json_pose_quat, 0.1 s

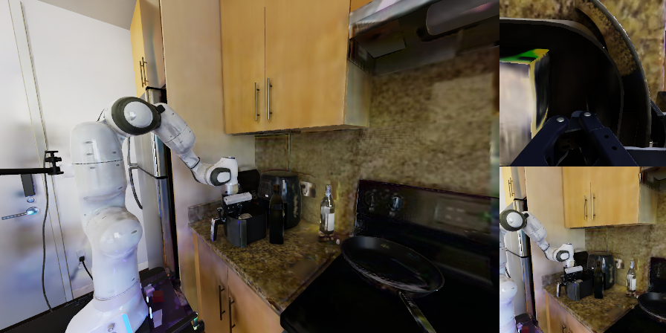R 470 96 105, 0 -1 -100, -99 14 0, 48. Camera 32 -641 528, 61 78 -15, 79 -62 -2
{"arm": {"position": [0.470, 0.096, 0.105], "rotation": [0.004, 0.657, -0.754, 0.001], "gripper": 0.048}}

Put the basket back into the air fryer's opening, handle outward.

{"arm": {"position": [0.466, 0.096, 0.105], "rotation": [0.000, 0.658, -0.753, 0.002], "gripper": 0.049}}
